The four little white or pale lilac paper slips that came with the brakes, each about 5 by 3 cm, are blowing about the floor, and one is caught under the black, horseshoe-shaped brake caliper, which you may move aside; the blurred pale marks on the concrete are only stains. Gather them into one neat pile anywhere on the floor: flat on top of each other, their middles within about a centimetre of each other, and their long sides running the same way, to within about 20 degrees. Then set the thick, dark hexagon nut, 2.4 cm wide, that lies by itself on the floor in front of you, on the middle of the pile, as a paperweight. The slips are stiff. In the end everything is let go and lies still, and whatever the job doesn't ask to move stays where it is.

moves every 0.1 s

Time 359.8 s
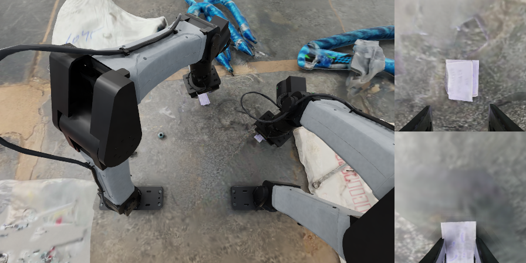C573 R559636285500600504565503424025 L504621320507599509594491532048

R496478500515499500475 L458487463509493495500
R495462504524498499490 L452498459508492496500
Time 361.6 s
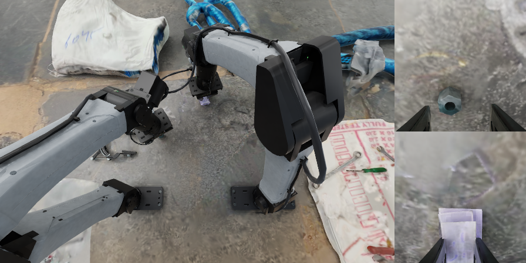C573 R507632323500600500596500527025 L468629288505599512587490549049

R500495503501497497490 L499505499
R500495502501498498504 L499504499
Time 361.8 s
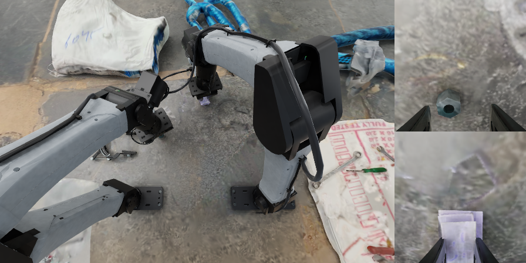C573 R507632323500600500596500527025 L469629289505599512587490549049

R500494502 L499503498
R499494502501498498490 L499503497
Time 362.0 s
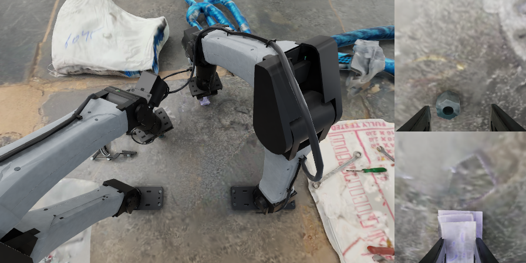C573 R507632323500600500596500528025 L469629289505599512587490549049

R500494502 L499503497
R500494502 L499502498
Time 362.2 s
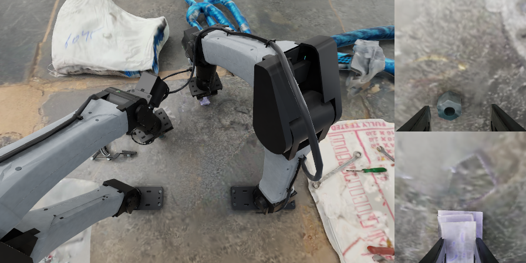C573 R507632323500600500596500528025 L468630288504599512587490549049

R500493502
R500493502
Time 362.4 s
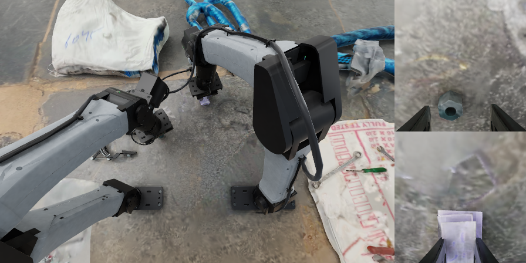C573 R507632323500600500596500528025 L468630288504599512587491549049

R499494502
R500496501
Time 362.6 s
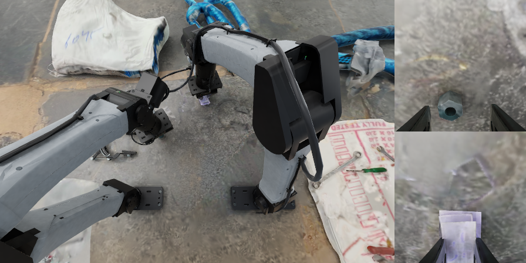C573 R507631324501600501596499529025 L468630288504599512587490548049

R500498500
hold
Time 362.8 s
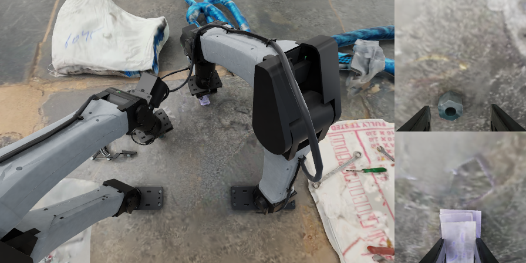C573 R507630323501600501596498529025 L468630288504599512587491548049

hold
hold
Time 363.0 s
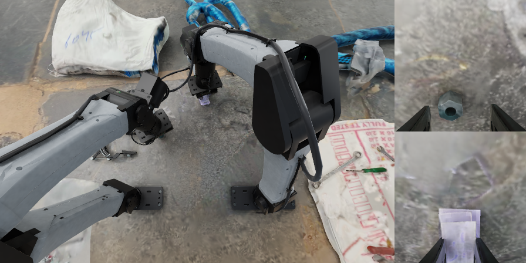C573 R507630323502600501596498529025 L468630288504599512587491548049

hold
R500502500500500500518 L500503499498497500500
